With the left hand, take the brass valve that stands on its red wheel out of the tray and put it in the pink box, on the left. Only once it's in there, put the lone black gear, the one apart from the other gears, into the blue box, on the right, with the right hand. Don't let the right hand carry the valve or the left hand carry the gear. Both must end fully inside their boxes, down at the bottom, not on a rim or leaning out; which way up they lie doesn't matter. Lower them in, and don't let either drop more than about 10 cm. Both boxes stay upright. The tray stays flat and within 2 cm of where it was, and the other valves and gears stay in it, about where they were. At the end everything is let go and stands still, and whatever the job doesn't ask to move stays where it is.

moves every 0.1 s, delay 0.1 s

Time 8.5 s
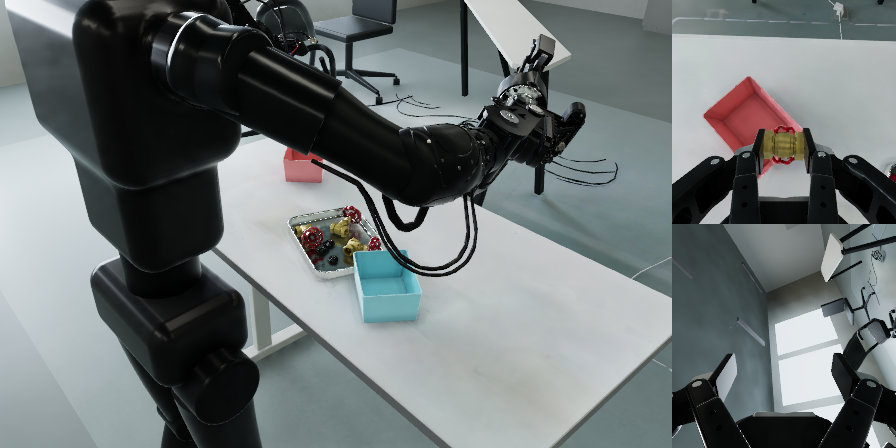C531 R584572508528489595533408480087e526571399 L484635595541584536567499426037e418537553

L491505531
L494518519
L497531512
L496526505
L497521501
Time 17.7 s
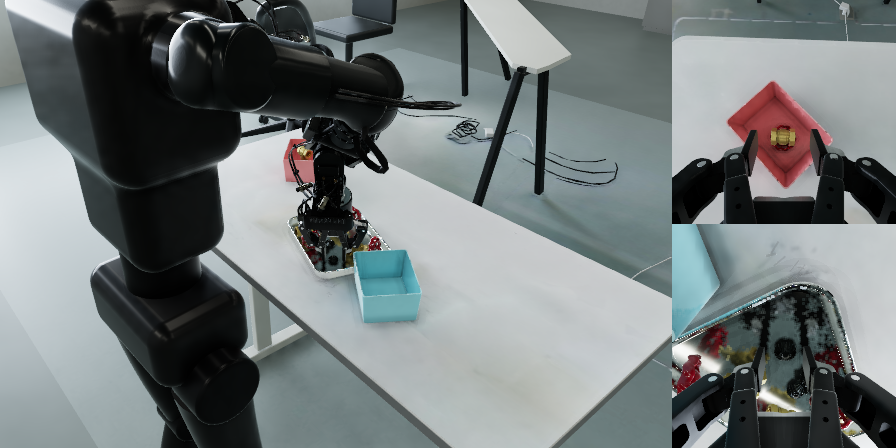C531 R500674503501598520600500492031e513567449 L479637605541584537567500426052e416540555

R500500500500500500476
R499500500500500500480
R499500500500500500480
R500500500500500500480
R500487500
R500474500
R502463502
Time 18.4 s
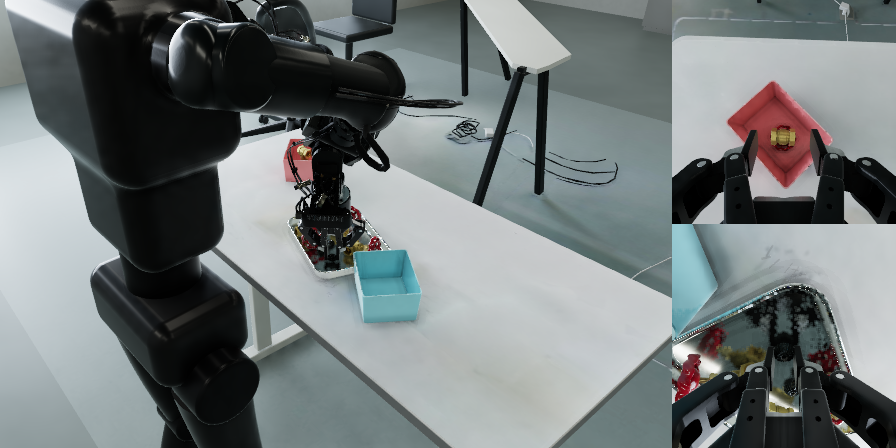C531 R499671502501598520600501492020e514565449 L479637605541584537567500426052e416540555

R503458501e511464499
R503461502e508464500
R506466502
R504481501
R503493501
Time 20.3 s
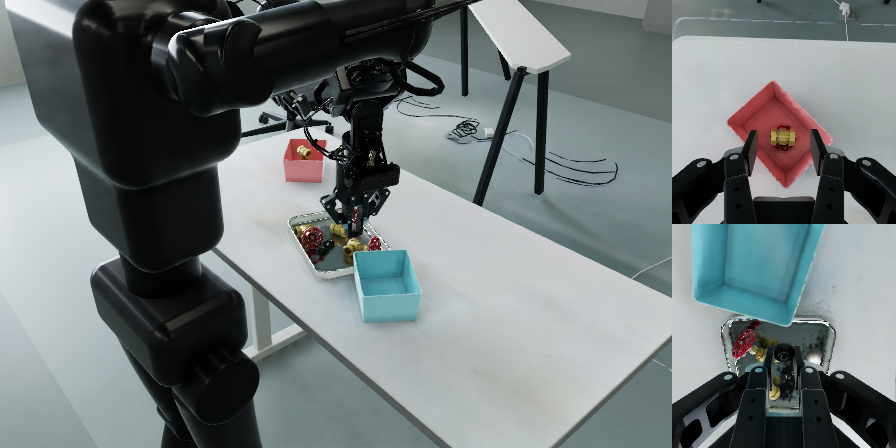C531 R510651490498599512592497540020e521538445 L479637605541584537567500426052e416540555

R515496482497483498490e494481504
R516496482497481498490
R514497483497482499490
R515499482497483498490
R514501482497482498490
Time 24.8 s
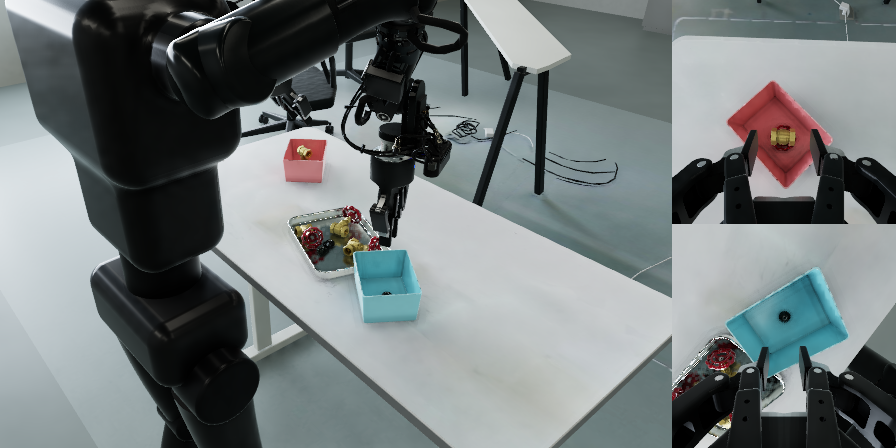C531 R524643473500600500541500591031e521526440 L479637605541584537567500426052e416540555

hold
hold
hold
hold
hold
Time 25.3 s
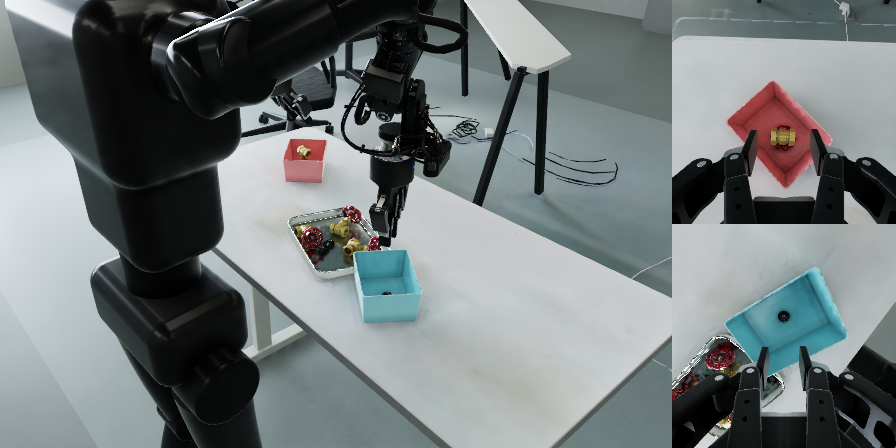C531 R524643473500600500541500591031e521526440 L479637605541584537567500426052e416540555

hold
hold
hold
hold
hold
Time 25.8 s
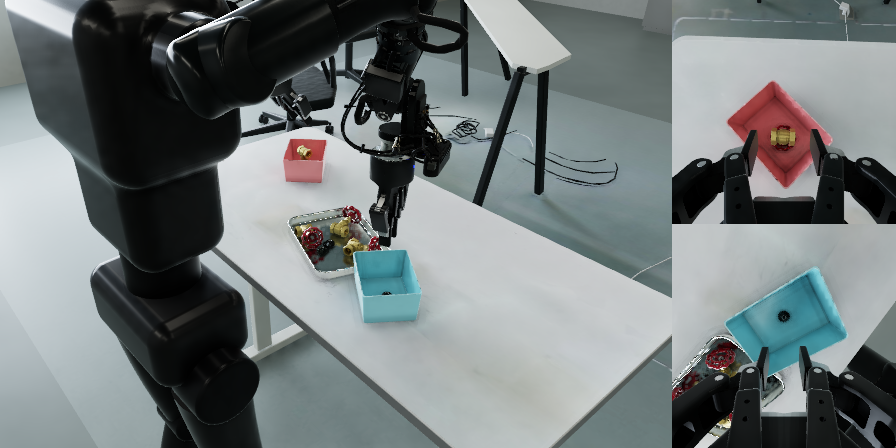C531 R524643473500600500541500591031e521526440 L479637605541584537567500426052e416540555

hold
hold
hold
hold
hold
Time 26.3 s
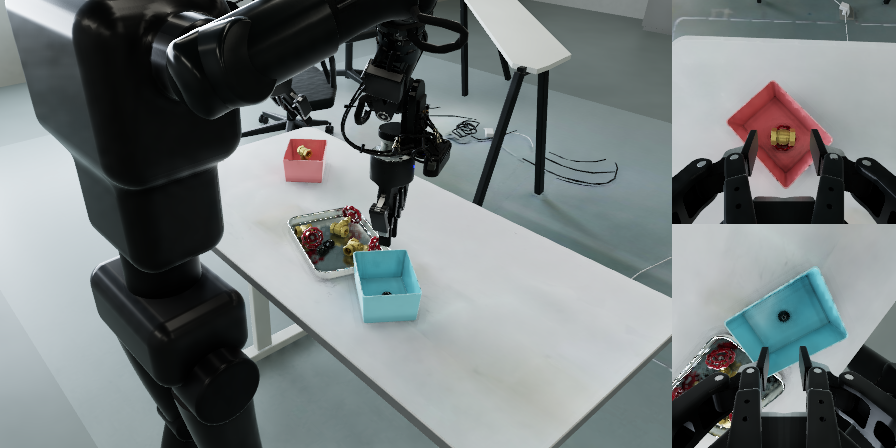C531 R524643473500600500541500591031e521526440 L479637605541584537567500426052e416540555

done
